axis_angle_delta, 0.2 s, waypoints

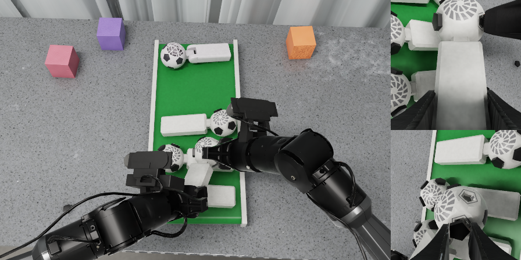R 266 -35 178, 33 47 -82, 16 -88 -44, 18. L 190 20 166, 46 -51 -73, -16 -86 49, 44. Camera -1 0 850, 42 2 -91, 3 -100 -1

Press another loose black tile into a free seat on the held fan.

right position: 0.1 0.1 -0.3; rotation: -0.75 0.63 0.19 0.6; gripper: 1.3
left position: 0.0 0.0 0.0; rotation: 0.87 0.44 0.23 0.1; gripper: 0.0
